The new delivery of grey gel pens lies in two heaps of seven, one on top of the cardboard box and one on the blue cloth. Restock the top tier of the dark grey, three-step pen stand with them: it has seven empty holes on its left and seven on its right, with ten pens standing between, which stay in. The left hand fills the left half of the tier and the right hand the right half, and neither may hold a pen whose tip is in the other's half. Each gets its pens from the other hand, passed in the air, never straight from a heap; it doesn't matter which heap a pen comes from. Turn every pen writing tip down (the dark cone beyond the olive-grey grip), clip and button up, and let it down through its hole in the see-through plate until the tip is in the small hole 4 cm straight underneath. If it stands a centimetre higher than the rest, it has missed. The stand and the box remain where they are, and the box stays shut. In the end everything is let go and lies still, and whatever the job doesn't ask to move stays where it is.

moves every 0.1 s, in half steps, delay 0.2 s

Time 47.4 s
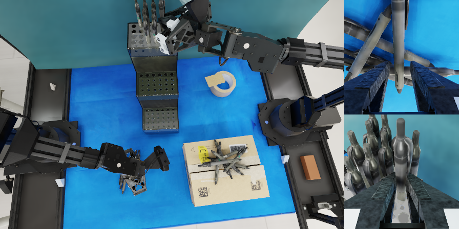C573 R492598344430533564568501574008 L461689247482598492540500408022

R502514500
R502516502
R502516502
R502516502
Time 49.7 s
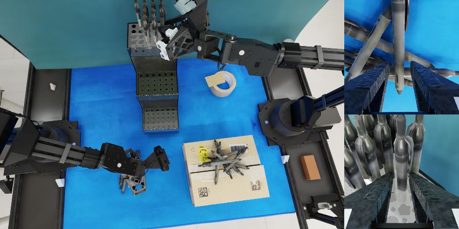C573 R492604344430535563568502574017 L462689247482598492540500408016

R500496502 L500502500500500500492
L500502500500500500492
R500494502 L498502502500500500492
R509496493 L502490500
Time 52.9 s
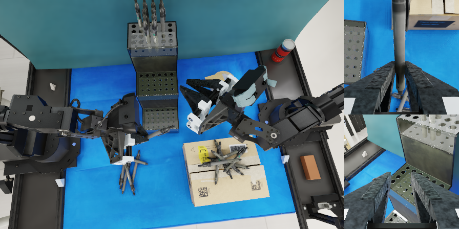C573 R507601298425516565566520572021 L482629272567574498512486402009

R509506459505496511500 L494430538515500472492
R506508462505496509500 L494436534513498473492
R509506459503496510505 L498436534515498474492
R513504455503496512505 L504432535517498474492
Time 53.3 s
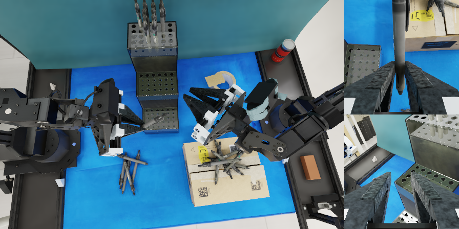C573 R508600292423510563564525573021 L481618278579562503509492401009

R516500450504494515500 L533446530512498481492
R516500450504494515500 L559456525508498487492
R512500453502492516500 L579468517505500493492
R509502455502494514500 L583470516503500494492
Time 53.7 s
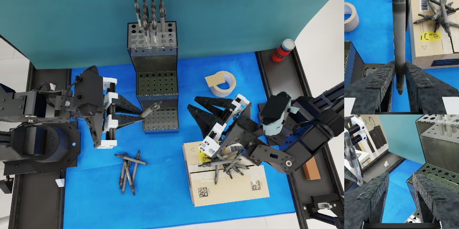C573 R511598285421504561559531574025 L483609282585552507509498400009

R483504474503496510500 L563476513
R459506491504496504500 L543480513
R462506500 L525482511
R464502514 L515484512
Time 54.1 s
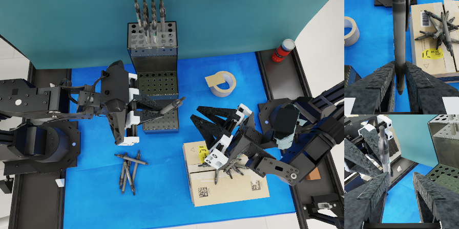C573 R512597280419498559554536576025 L494607283586551507509499400009

R466500514 L509484511
R466500516 L507484509
R470500515 L507486509
R475500511 L507484507
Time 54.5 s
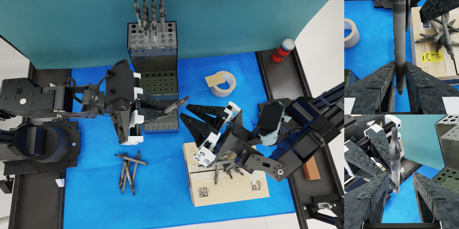C573 R506597281418497558553536577025 L496607283586551507509499400009

R483500508 L507488509
R483500506 L504494502
R483502506 L502496502
R481500510
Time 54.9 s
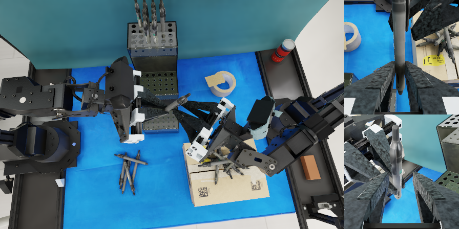C573 R502597283418497558553536577025 L497605284586550508509500400009

R481500510
R485500508
R489500505
R494502501
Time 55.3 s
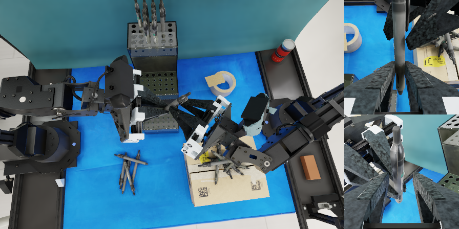C573 R500597285418497558553536577025 L497605284587549508509500400009

R496502500
R494502499
R494502501
hold
hold
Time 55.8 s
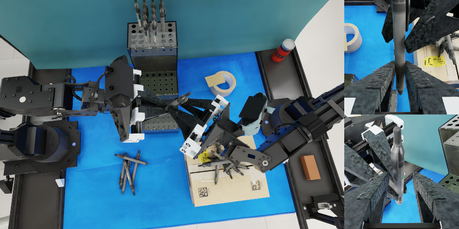C573 R500597285418497558553535577025 L497605284587549508509500400009

hold
hold
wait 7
R500500498500500500474
R500500498500500500474
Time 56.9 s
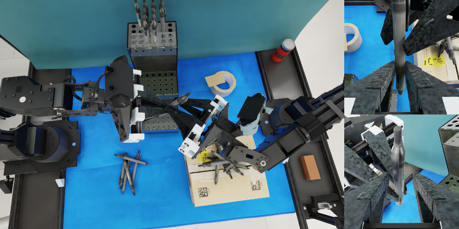C573 R499597285419496558553535577025 L497605284587549508509500400009

R500498498500500502487
R502500500500500500492
R502500500500500500492
R502500500500500500492
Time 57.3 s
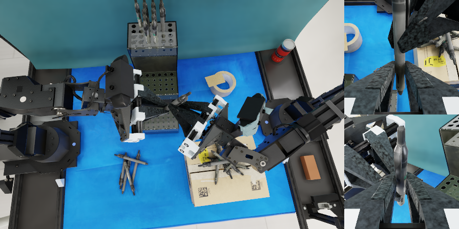C573 R499597285419496558553536577008 L497605285587549508509500400009

hold
L500498496
L500500498500500500515
L500500498500500500515
L500498498500500500511
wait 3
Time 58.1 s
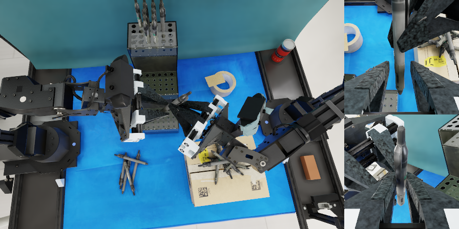C573 R499597285419496558553536577008 L497605285587549508509500400022

hold
L486494496
L472486497
R500502504500502498492 L461484491494498501500
R499500508 L455494489485494504500
R498500518501504494492 L469522486475488509500
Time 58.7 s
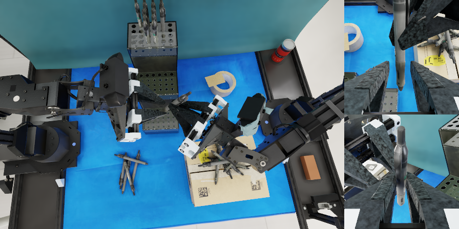C573 R499597285419496558553536577008 L495603285587549508510500400022

R497496524501506492492 L484544482466484512500
R497498530501506490492 L494558483464482516500
R494492532501506492492 L498566482464482518500
R496490532499506492492 L498570484466480518500
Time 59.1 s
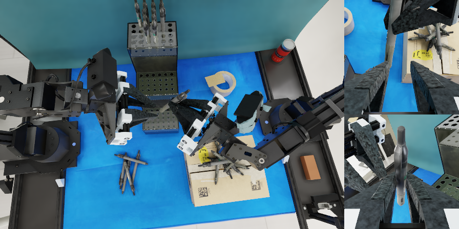C573 R499598287420499559556533576008 L490603282585553507518483403022

R497488530499506492492 L498570482466480518500
R497488528499506492492 L496570483468480518500
R495490528499506492492 L494570485465478520500
R496490532499506492492 L492568483465476520500
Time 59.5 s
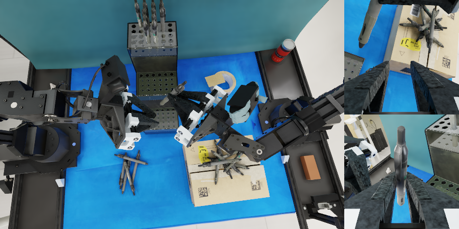C573 R498598292421503562560529575008 L490612279580560504533463413022

R498488532499506492492 L492568483467476520500
R498488532499506492492 L490566483469476521500
R497488530499504492492 L488564482471476521500
R496486532499504492492 L486566484471474521500
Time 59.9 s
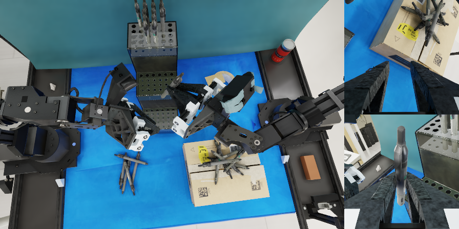C573 R498598297424508564564525573008 L489620276573568502549449430022

R496486532499504492492 L486566484471474521500
R498486532499504492492 L484566486473472521500
R498486530499504492492 L482564484473472521500
R498486532497504492492 L480564484475472521500
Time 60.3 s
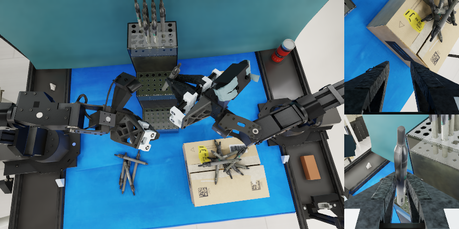C573 R498597301426512566567521572008 L488627274567574500563443448022

R498484534497502492492 L480564486475470523500
R498484534497502492492 L478564485477470523500
R498482534499502492492 L476564485477470523500
R500482532499502494492 L476562485479468522500
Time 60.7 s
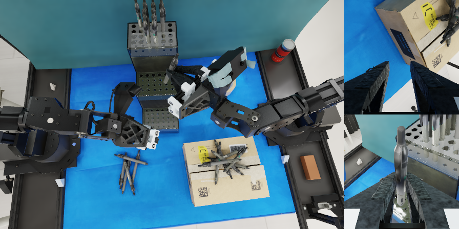C573 R497597307428518567569516570008 L486636271559581499578443476022

R500480530497502494492 L473560487479468522500
R500480530497500494492 L471560487481468524500
R498482532499500494492 L471558489481468524500
R500480532499500494492 L467558486483466524500
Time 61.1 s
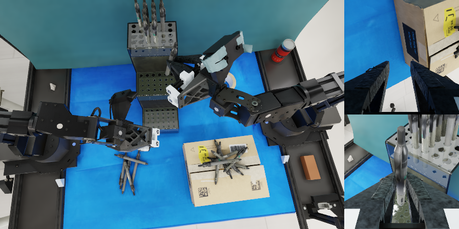C573 R498595312430523568571511570008 L484644268551586498586450502022

R500480530499500494492 L467558486483466522500
R500478530497498494492 L465556488485466522500
R500478530499498494492 L465556490485464524500
R500476530498498496492 L463556490487464525500
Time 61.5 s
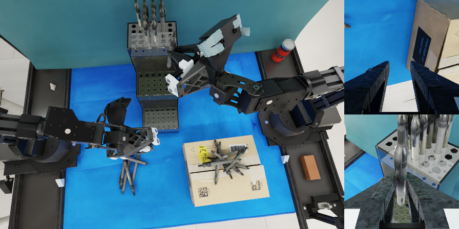C573 R498594317431527568571507570008 L481651266542591497588461528022

R501476528498498496492 L463554490489464525500
R501474528498496498492 L461554489489464525500
R503474529498496498492 L461552489491462523500
R503472529498496498492 L459552491493462523500
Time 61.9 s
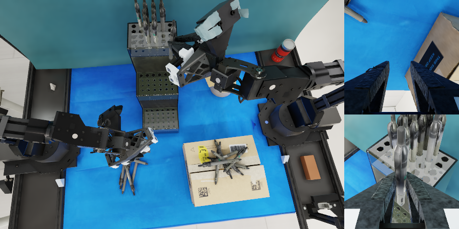C573 R498592321432530567571504571008 L478657264533594497583472549022

R503470529500496498492 L457550489493462523500
R503470527 L455550493493462525500
R503470527500496500492 L455550493495462526500
R495476530 L455548493497462526500
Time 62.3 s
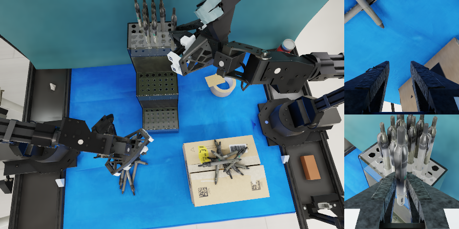C573 R499589327431532565569501572008 L473664261523597498567486573022

R488480533500496500492 L453546492497462524500
R478490532 L454540495499468522505
R473502527 L460534497500474518505
R471508521 L464530500500482516500
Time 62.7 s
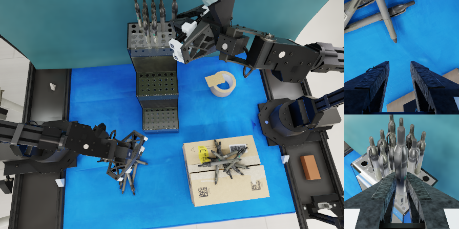C573 R499586331431533564568499573008 L469668260514599498550494586022

R474506517 L468526500500486514500
R478504516 L470524500500486514500
R483502510 L474522501501492512500
R481504510 L474520501501494512500
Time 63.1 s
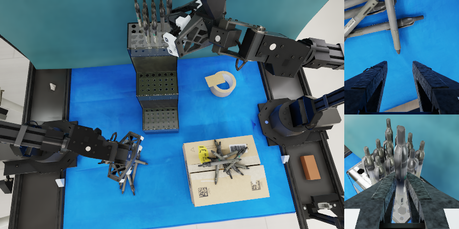C573 R496586335431533564568499574008 L466672259509600499537498593026

R481504510 L472520501503492512500
R480504514 L470520500503488512500
R482504514 L472520499501492510500
R485502508 L476518501501496510500
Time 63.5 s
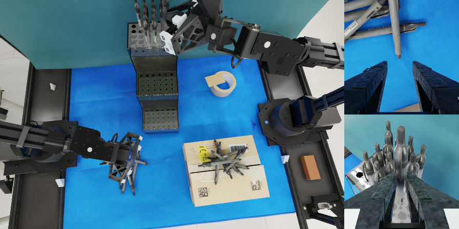C573 R495587337431533564568499574008 L465673259506600500532498595026

R489502505 L477516503501498508500
R492498503 L478514501501498508500
R490498501 L480514502501500508500
R490498503 L480514502501500508500
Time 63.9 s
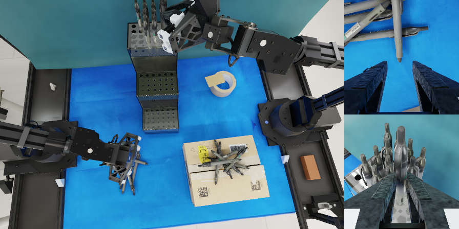C573 R494588338431533564568499574008 L464674259505600500529499596026

R492498503 L482512502501500506500
R494500501 L490506501
L496504502
L498500500
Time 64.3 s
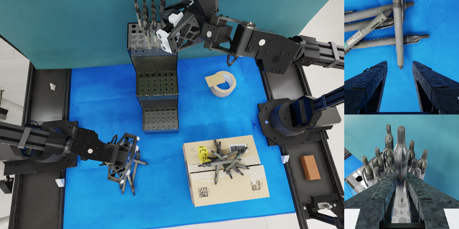C573 R493587338430533564567499574008 L462675259502600500529499596026

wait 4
R498500502 L504504498
R497502508498500502492 L506510499
R497502510 L508512497
R499506508 L508514497
R500508502 L510512497
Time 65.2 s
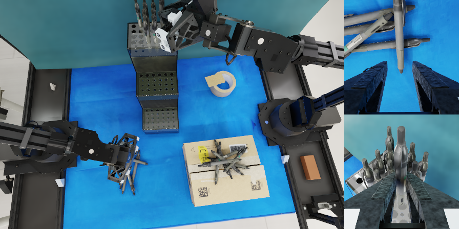C573 R492587339430533563567500574008 L462676259501600501529499596026

R500512500 L510510497
R500516500 L510510497498500498500
R500522500 L511512495
R502522500 L512510497
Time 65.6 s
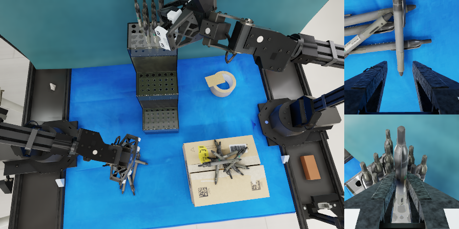C573 R492587339429532563567501574008 L462679259501600501529499596026

R504520500 L512512497
R502522500 L515510496
R504522500 L512508497498502496500
R504516500 L510502497
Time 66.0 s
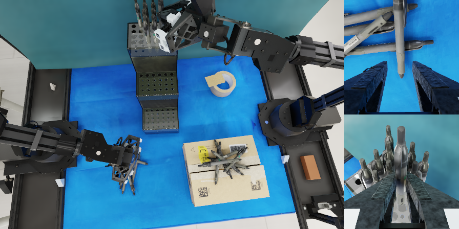C573 R492589339429532563567501574008 L463681259501600500529500596026

R504512500 L508500499
R504508500 L504500498
R504508500 L504500498
R504508500 L504498498
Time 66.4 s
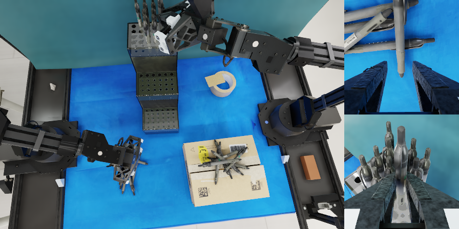C573 R491590339429532563567501574008 L464682258502600500529500596026

R506508503 L506498499
R504502500
R504496500
L504498500
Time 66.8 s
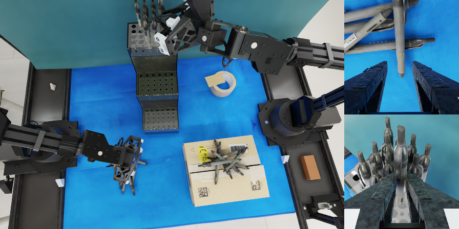C573 R492592339430533563567500574008 L464682258502600500529500596026

R504494500
L504496498
hold
hold
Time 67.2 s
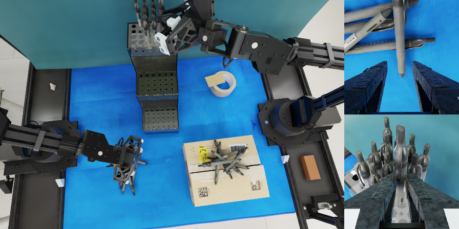C573 R492592339430533563567500574008 L464682258502600500530500595026

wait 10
R498504500 L504504500
R500506500 L506510501
R498512500 L508514499
R500512500500502498492 L506518499502498500500
R500512502 L506518499
R500516502 L508516499
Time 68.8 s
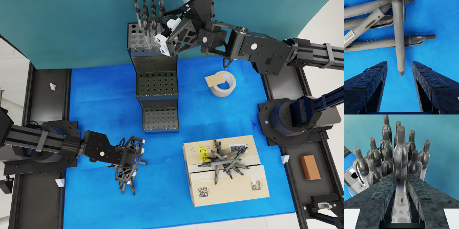C573 R492593339430533563567500574008 L466683258503600499530500596026

R498516500 L504514500
R498514498 L504512500
R496514498 L504514498500500500500
R498512498 L504512498
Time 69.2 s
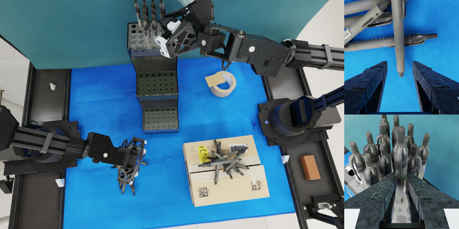C573 R492595340431534564568500573008 L467685257504600500530499596026

R498512498 L502512500
R498514498 L500514500
R498510498 L498512500
R498510498 L496514500
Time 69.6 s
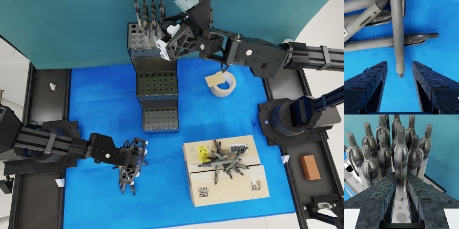C573 R492597340431534564568500573008 L468687257504600500530499596026

R500514498 L494516501
R500510496 L496514502
R500510498 L496518502
R498512498 L496520502
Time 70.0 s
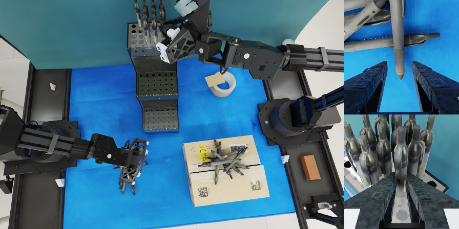C573 R492600340431534564568500573008 L469688257505600500530499595026

R498508498502498502492 L494520501
R498504498 L494514501
L494508501
L492506503
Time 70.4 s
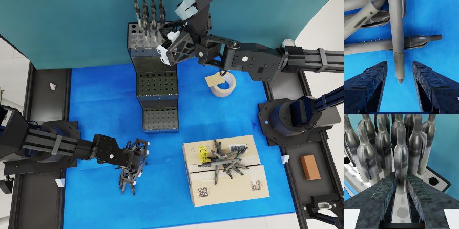C573 R492602340431534564568500574008 L470690257505600500530499595026

L492506501
L492506501
L494506501
L492504501
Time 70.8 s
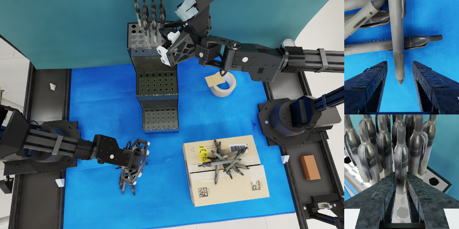C573 R492602339430533564567500574008 L470691257505600500530499595026

L494504501
L496504502
hold
hold
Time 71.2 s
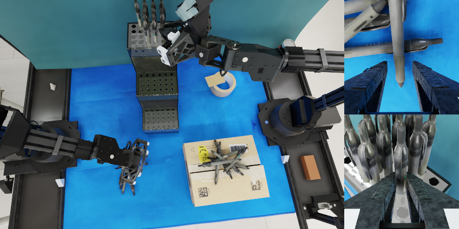C573 R492602340430533564567500574008 L469691257504600500530499595026

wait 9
R500502498500500500514 L500504500
R502498500500500500510 L500506500498498498500
R500500500500500500506 L498506500498498500474
L498504502500498500473
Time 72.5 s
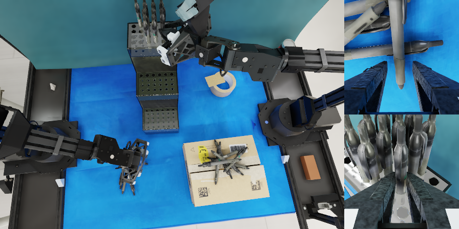C573 R492602340430533564567500574010 L469692257504600500530499595026

L500500500500500500486
L500500502500500500493
L500500502500500500493
L498502502500500500493
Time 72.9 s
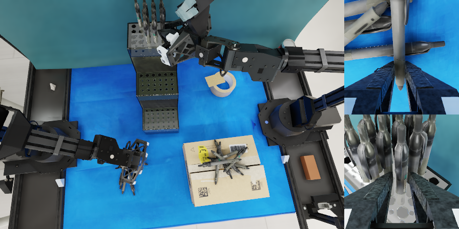C573 R492602340430533564568500574018 L469692257505600499529499596008

R509498489 L500488500
R518496482 L496478502
R530490467 L498454502
R536486454 L504432500500504496493
R526494451 L516432502499516490493
R511500455 L528438505500528486493
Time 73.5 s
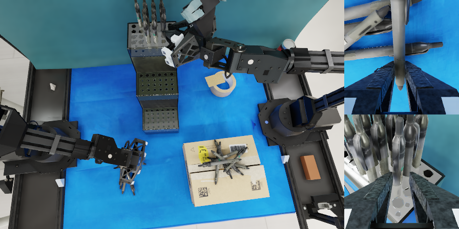C573 R495602339431533565569500573018 L467690257503600500529500596008

R503504460500500502500 L533446508500534482493
R500508462 L539448511501536478493
R498506464500500504500 L539450515503538478493
R498508464 L539450515503538478493
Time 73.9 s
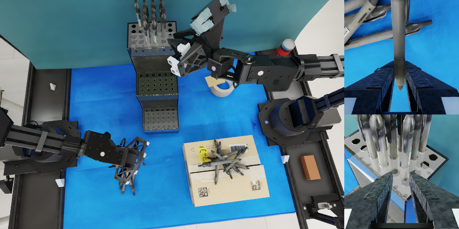C573 R499602331431533565569501573018 L469681258507600499546497589008

R498506464502500502500 L538448517505538476493
R498508462502500502500 L539448515505538476493
R496510461502498502500 L539446515507538477493
R496510461502498502500 L536444516507538475493
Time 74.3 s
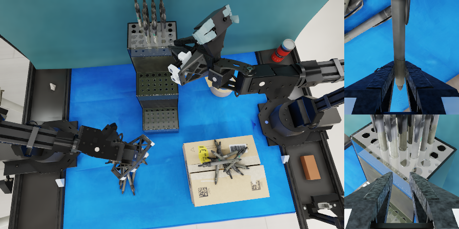C573 R499602327431532565569503572018 L472676259515599498564492576008

R496510463502498502500 L536442518509538475493
R498508462502500502500 L534442520509536475493
R498510464502500502500 L532444518511536477493
R496512461502500502500 L534442518513536475493
